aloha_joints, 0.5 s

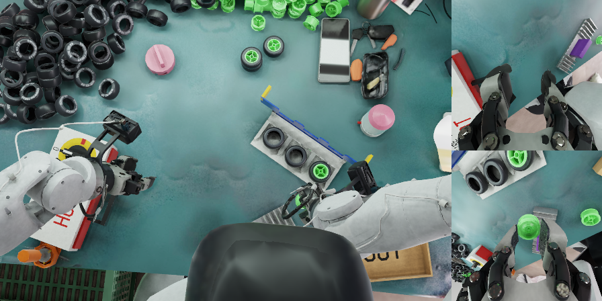R joints 31 -67 -64 -131 137 -5 -36, 274 -132 124, 25 14 -96, -82 -49 -28, 31. L joints 65 -13 -44 -124 0 8 -44, 297 213 168, 18 -48 -86, -41 -83 37, 40. Camera 167 31 1299, 17 1 -99, 7 -100 0
[1.141, -0.219, -0.763, -2.158, 0.002, 0.133, -0.775, 0.33, 0.548, -1.167, -1.122, -2.282, 2.386, -0.091, -0.628, 0.25]

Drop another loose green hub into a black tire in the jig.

[1.150, -0.259, -0.818, -2.076, -0.107, -0.181, -0.592, 0.39, 0.679, -0.913, -1.218, -2.286, 2.159, -0.130, -0.254, 0.00]
